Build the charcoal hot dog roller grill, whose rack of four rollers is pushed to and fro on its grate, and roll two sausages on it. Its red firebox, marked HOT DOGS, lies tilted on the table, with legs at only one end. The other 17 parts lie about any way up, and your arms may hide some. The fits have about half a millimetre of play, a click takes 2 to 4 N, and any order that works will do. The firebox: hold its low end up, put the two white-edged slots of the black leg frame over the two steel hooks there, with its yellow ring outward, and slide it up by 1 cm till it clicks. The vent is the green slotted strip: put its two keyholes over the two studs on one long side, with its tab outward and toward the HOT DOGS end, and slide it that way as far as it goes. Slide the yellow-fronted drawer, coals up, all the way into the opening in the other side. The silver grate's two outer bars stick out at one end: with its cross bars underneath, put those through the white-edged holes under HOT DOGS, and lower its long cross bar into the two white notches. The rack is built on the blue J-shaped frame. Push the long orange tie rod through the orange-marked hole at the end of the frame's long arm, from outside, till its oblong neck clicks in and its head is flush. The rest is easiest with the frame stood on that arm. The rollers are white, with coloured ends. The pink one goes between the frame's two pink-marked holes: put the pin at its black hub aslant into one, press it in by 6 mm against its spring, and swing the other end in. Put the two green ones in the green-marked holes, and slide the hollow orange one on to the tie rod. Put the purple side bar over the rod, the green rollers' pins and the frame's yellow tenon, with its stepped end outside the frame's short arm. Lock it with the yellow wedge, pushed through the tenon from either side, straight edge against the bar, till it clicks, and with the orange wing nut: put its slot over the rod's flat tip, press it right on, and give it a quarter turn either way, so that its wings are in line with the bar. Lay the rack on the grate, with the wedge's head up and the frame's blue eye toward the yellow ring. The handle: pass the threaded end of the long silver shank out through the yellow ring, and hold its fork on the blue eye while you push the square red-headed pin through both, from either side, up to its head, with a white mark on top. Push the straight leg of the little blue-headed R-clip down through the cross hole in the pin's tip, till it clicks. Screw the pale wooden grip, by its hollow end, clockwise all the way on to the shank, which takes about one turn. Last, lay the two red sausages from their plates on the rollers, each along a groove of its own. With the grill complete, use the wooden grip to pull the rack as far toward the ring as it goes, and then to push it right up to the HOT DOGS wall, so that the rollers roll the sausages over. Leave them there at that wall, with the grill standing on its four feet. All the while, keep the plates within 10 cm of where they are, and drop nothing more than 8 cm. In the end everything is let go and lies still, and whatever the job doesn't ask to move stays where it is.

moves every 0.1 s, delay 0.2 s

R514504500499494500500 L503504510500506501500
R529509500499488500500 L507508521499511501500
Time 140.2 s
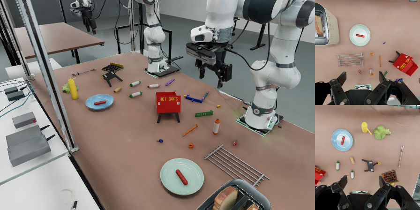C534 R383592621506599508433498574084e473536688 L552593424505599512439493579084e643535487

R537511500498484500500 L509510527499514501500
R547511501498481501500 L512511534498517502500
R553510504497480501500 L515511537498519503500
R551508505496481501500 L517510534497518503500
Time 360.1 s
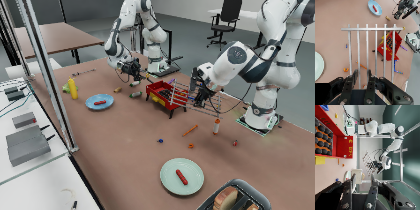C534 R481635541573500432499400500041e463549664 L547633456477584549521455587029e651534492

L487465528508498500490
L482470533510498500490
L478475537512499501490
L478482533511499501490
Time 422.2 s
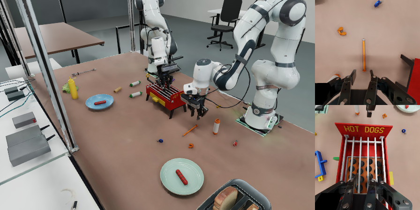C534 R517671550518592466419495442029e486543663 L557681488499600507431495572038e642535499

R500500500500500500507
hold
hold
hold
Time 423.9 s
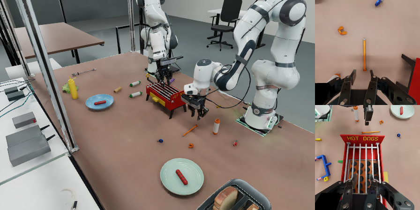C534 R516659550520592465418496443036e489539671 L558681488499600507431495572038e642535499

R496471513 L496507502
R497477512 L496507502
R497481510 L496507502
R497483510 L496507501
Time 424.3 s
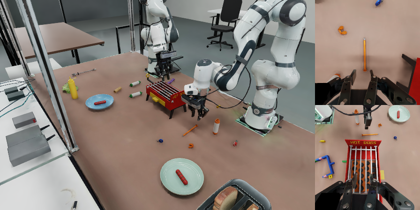C534 R515649552518592465418494443036e493536678 L558681488499600506431495572038e642535499

R497486509 L496507501
R497486509 L496507501
R497486510 L497507501
R497485510 L497506501
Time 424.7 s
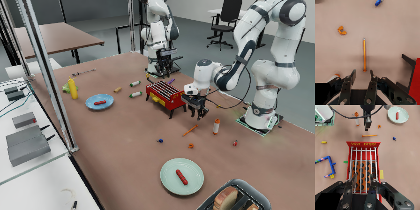C534 R515646552518592465418494443036e494535680 L558682488499600506431495572038e642535499

R497487510 L497506501
R497489510 L497506501
R497492510 L497506501
R497494509 L497506501
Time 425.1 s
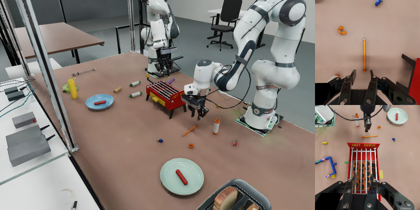C534 R515644552518592465418494443036e495535682 L558682488499600506431495572038e642535499

R497495509 L497506501
R497495509 L497504501
R497495509 L497502500
R497495509 L497500500
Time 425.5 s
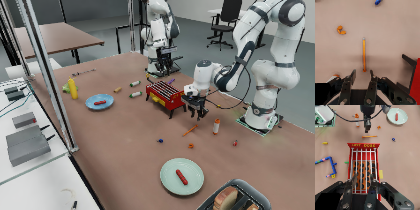C534 R515643552518592465418494443036e495534682 L558683488499600507431495572038e641535499

R497495508 L497499499
R497495506 L497499499
R498497504 L497499499
R499500503 L497499499
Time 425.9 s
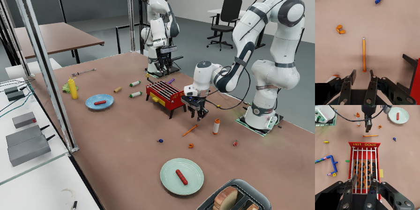C534 R515642553518592466419495442036e496534684 L558683488499600507431495572038e640535498

R499502502 L497499499
R499503502 L497499499
R499504502 L497499499
R499504501 L498499500
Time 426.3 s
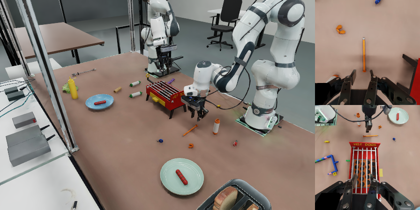C534 R515641554518593467419494442036e497534685 L558683488499600507431494572038e640535498

R499504501
R499504501
R499504501
R499504501
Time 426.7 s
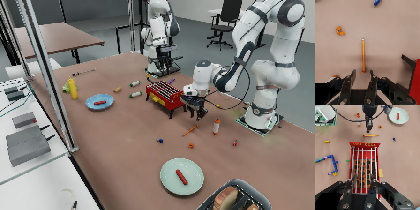C534 R515641554518593467419494442036e497534685 L557683488499600507431494573038e640535498

R499504501
R499503501
hold
hold
hold
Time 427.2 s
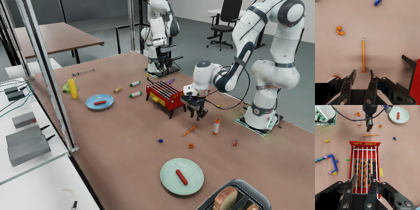C534 R515642555517593467419495442036e497534685 L557683488499600506431495572038e640535498

hold
L501509500
L501518500501500502500
L501525500502500503500
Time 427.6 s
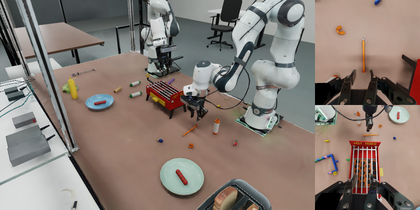C534 R514642555517593467419495442036e497534685 L557683488499600507431495572038e640535498

L501528499502500503500
L503526499503500503500
L504522498502500503500
L503516497502500503500
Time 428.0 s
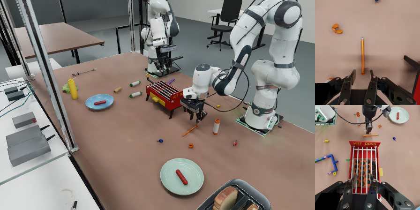C534 R514642554517593467419494442036e497534685 L557689489499600508431494572038e635537496

L503513495501500503500
L504510495501500503500
L504509494501501503500
L504510494501501503500
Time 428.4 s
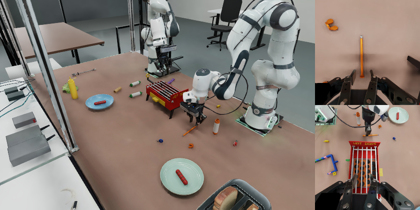C534 R514642554517593467419494442036e497534685 L557694490498600509431492572038e630538493

L504508494
L504507495
L504505495
L504503495
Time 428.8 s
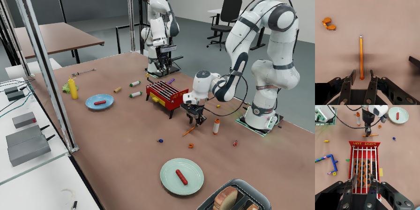C534 R514642554517593467419494442036e497534685 L556696490497599510431491572038e628539492

L503501494
L503500494
L503500494
L503500494
